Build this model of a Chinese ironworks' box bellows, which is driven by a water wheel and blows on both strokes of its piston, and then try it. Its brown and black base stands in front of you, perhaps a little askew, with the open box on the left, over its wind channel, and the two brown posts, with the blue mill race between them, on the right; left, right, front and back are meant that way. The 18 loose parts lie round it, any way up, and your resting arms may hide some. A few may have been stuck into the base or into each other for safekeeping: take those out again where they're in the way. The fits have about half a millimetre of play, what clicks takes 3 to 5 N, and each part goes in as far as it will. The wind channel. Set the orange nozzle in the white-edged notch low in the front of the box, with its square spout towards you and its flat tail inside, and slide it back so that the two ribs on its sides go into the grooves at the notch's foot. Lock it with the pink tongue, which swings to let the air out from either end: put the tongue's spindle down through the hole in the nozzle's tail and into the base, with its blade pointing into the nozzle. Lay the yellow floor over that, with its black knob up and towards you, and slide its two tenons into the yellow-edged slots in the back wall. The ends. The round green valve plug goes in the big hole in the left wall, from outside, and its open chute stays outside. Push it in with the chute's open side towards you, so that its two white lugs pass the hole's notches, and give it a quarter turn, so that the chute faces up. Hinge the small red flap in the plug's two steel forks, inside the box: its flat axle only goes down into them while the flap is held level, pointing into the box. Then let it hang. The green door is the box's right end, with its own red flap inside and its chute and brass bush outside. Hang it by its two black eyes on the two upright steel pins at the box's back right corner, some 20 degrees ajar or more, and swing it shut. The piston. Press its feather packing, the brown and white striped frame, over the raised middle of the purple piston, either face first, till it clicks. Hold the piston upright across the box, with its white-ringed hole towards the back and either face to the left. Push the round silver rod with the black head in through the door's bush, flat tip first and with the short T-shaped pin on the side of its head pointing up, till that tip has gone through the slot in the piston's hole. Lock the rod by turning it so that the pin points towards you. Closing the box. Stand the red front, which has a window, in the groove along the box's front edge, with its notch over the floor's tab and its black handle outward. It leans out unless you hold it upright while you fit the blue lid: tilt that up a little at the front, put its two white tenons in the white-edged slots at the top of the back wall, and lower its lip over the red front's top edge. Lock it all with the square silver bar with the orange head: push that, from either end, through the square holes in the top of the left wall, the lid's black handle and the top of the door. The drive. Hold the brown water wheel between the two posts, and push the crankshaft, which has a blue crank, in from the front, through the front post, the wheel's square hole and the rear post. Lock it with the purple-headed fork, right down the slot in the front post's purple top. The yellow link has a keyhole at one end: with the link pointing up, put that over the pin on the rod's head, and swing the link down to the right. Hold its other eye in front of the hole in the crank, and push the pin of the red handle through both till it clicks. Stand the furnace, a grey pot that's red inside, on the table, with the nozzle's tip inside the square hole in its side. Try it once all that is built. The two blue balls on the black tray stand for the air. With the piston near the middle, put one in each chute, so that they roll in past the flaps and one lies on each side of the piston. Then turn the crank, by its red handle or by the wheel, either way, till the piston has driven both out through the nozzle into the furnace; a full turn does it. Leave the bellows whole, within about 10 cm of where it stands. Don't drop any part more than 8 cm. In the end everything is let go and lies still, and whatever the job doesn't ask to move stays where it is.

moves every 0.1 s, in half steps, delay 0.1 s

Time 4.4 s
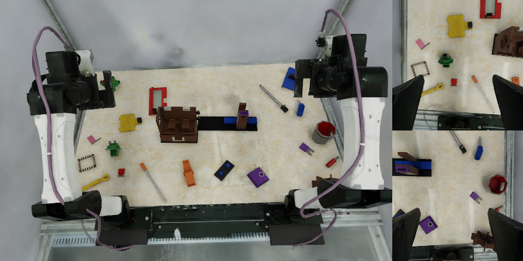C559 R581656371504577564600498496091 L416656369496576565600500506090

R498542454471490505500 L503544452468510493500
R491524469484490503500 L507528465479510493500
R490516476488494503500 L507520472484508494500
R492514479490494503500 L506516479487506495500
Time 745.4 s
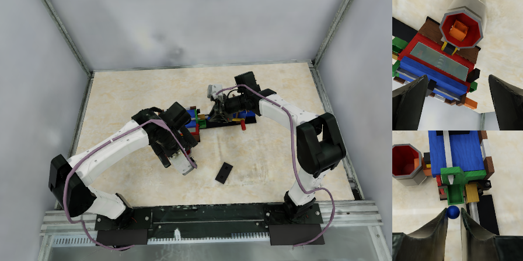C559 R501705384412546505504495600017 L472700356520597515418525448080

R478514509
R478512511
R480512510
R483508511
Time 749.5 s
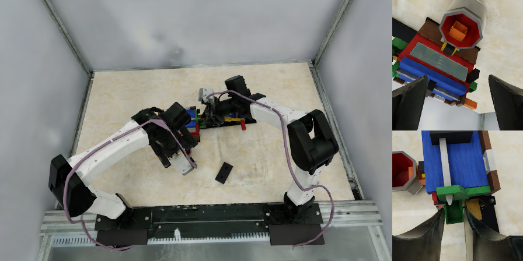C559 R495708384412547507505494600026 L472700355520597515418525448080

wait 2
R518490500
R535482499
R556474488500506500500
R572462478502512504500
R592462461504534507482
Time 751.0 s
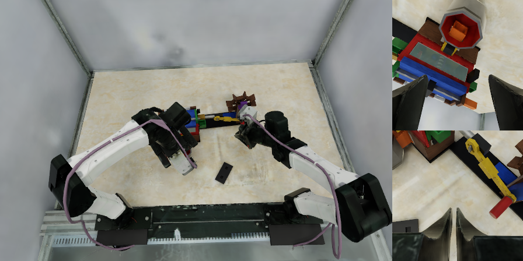C559 R531713369437544564570497571006 L472700355520597515418525448080

R592528533509598513500
R585530545509590513500
R578528555511582513500
R559512556514560511500
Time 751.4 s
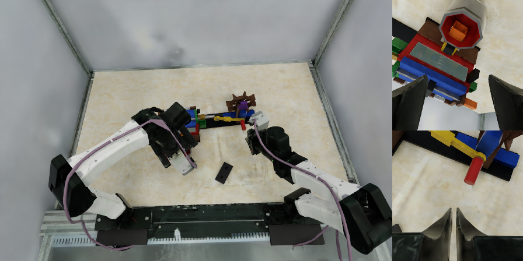C559 R542721372465544583592500539006 L472700355520597515418525448080

R537500549515538508500
R522484540517522507500
R515480535517514507500
R511484528513510505500
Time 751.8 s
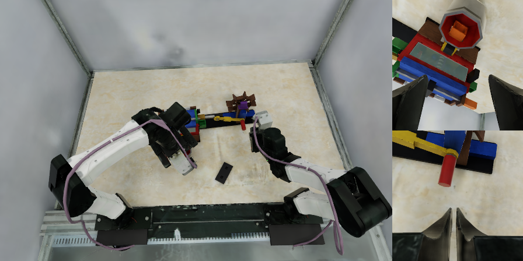C559 R544723376475542587596500527006 L472700355520597515418525448080

R513486522511508504500
R511488519508508503500
R511488517508506503500
R509488513508506503500
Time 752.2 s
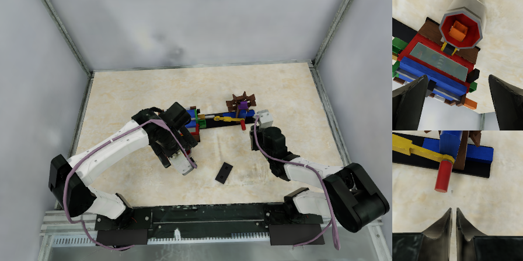C559 R545723377476541588597501526006 L472700355520597515418525448080

R509488513508506503500
R506486513508504503500
R508488512508504503500
R507490510505504502500
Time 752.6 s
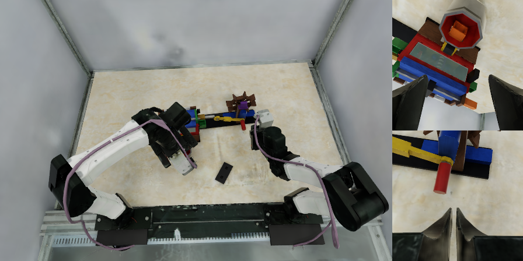C559 R545723379477539589597501525006 L472700355520597515418525448080

R505494506
hold
hold
hold
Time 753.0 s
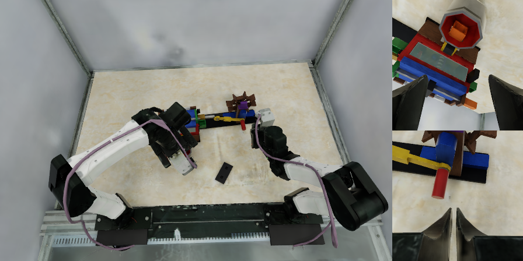C559 R546721379477537590597501524006 L472700355520597515418525448080

R502502499
R502504499
R501504497
hold
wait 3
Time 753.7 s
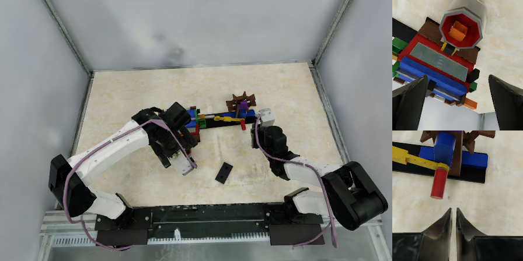C559 R546722380478538590597501523006 L472700355520597515418525448080

hold
R497502508
R498502519
R497500530
R493488541
R486474549509498505500
R479470548512496505500
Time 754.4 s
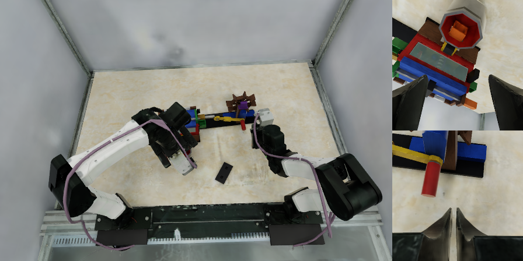C559 R547726382481542589598500521006 L472700355520597515418525448080

R474480537512496505500
R469486528511496504500
R461484521511496504500
R456480519511496504500
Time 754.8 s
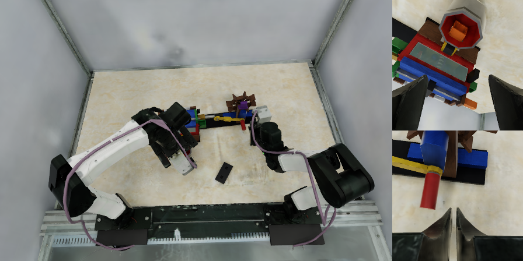C559 R545728384480542588598500522006 L472700355520597515418525448080

R453474518512498505500
R456472519510500506500
R458466518510502506500
R456458519511502508500
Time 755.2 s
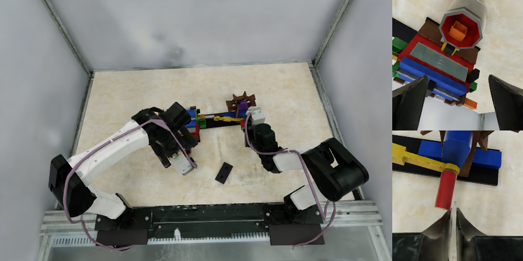C559 R540729384479542588597499523006 L472700355520597515418525448080

R456454519511502508500
R459450520510502506500
R456442519511498508500
R454434520512498510500
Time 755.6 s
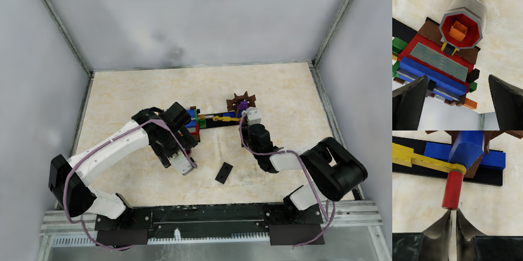C559 R538728383483543589598496520006 L472700355520597515418525448080

R454424520512496512500
R455416522513496514500
R462408523516496514500
R468404527517498516500
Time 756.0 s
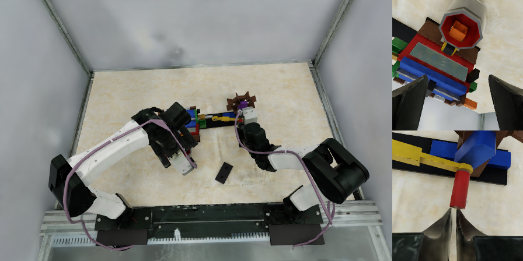C559 R535727382482546587597496522006 L472700355520597515418525448080

R472408529519498515500
R473416531520498517500
R471420532521498516500
R471422532521498516500
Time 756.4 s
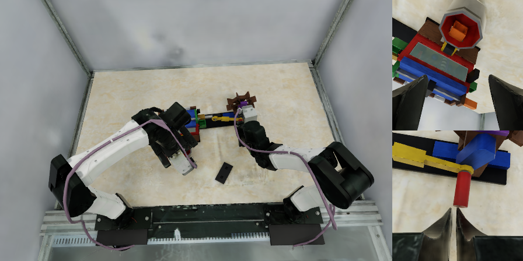C559 R535725382482548586597496522006 L472700355520597515418525448080

R471422532521498516500
R471422532521498516500
R473424531522498518500
R476426532524500517500
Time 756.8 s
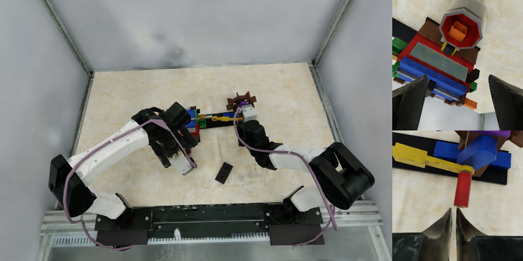C559 R534723382481547586597497523006 L472700355520597515418525448080

R484440530520500514500
R491470518512500507500
R509526491493500495500
R516560479482500486500
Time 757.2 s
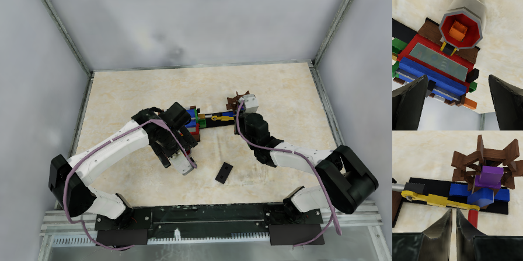C559 R529707389476529593597505524006 L472700355520597515418525448080

R515562477482500486500
R516560479482500486500
R514552482483500488500
R508534489489500492500
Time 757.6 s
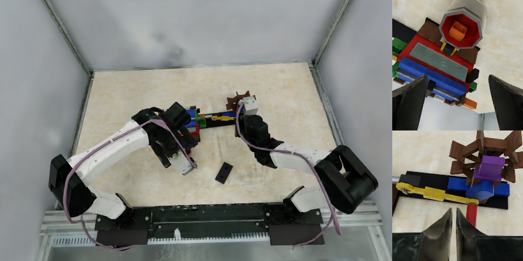C559 R530713386477535591597502523006 L472700355520597515418525448080

R504516494494500496500
R502506499
hold
hold
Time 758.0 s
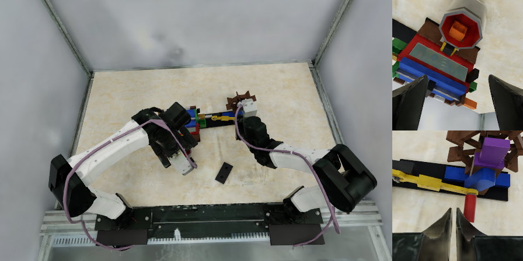C559 R531716385478538590597501524006 L472700355520597515418525448080

R499496503
R499496503
R499496503
R499496503
R498496501
R498496501
R498496501
R500498482507494483500
R505498464512488465500
R508502458518482442532
R510492462525476428532
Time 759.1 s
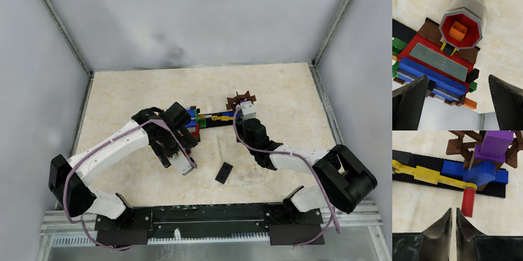C559 R531718382478539589595490528015 L472700355520597515418525448080

R515490477529476419523
R520492486531476414500
R520492490535476412500
R517494494535474412500
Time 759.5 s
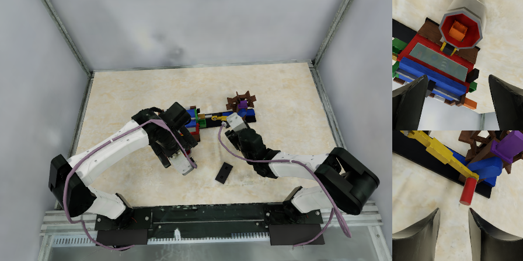C559 R533719378479537590579452538038 L472700355520597515418525448080

R518500496534474410500
R517496498534474410500
R512492503535474412500
R511488504536472414500
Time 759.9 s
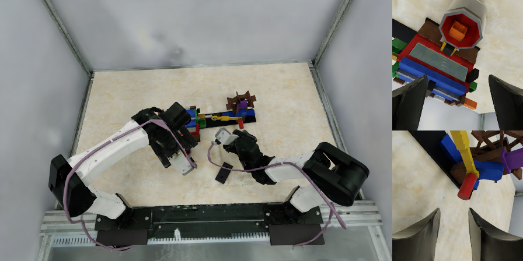C559 R535723376481536591543420541038 L472700355520597515418525448080

R510488506537472415500
R509486509538472414500
R503482512534476432500
R500476513531480449500
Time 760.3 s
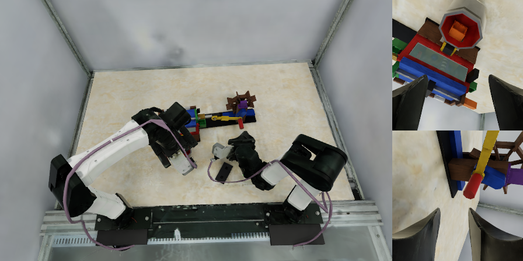C559 R538728376481535592499406535038 L472700355520597515418525448080

R495468513526486467500
R495470513523490478500
R494476510514492484500
R497482508513494489500
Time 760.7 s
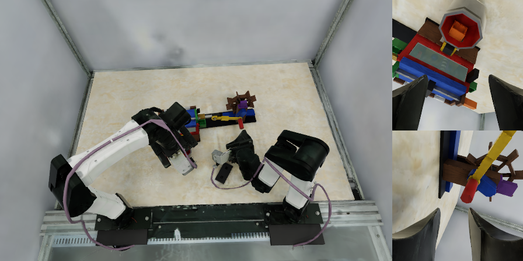C559 R537726378480530593482405526038 L472700355520597515418525448080

R498486505510496493500
R499492503506496495500
R498492501505496497500
R496490502
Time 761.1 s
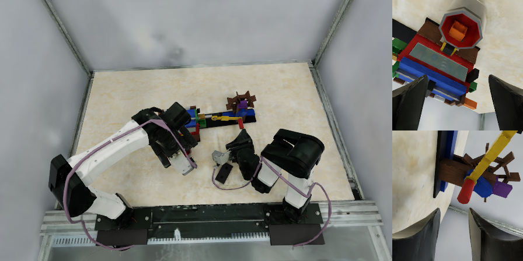C559 R538726378480528594478405524038 L472700355520597515418525448080

R496492502
R496494500
R497496499
R498496501
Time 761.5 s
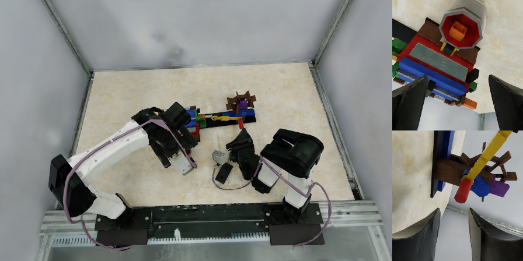C559 R537724378480526594478405522038 L472700355520597515418525448080

hold
hold
hold
hold
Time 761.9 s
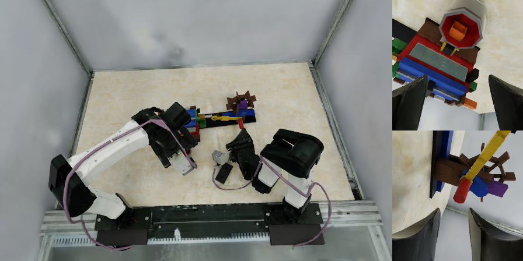C559 R537724378479526594478405522038 L472700355520597515418525448080

R499498507
R498494514
R497492521
R492492529
R488492530
R488494530
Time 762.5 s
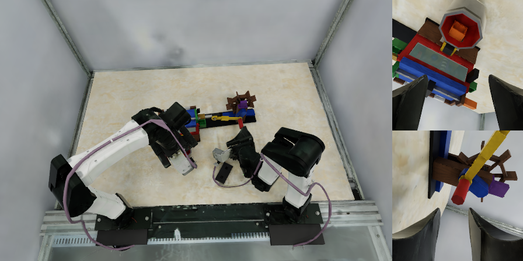C559 R538724382480526595479405522038 L472700355520597515418525448080

R487500529
R489502528
R487506529497498499493
R489508528496498497493
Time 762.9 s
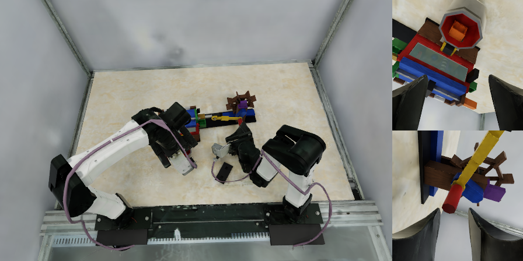C559 R537722386480524595481404520036 L472700355520597515418525448080

R487508520496498497494
R486504512496498500500
R483502506495498503500
R479498503495500507500
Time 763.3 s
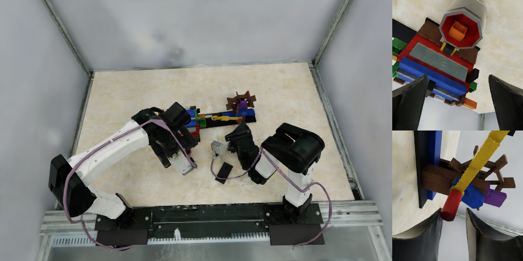C559 R537723387480525595480404521031 L472700355520597515418525448080

R475490503495502513500
R472482502495504522500
R472472502494506529500
R476468501494508534500
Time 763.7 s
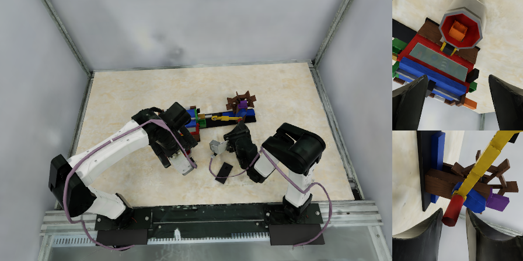C559 R534723388478527594485404524031 L472700355520597515418525448080

R482466500492512542500
R482464500491514549500
R483458502491516558500
R484452503491518564500
